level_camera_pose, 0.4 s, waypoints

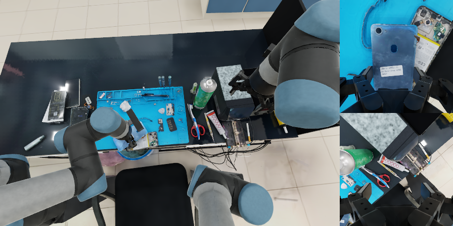R 248 466 199, 0 100 -4, 78 -3 -62, 85. L -189 716 125, 0 100 1, 55 0 -83, 70. Camera 755, 0 95 32, 100 0 0
R562616300500600496578497438085 L453679281500600501555500417070

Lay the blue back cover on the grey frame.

L466681276500600500517500401030
